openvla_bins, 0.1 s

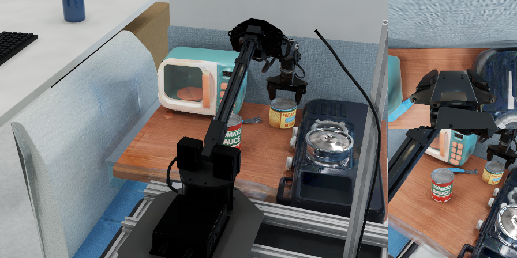R 233 -82 1412, 8 69 72, 96 14 -25, 52. Camera 673, 0 -87 -49

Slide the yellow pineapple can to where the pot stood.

125 133 122 115 134 138 255
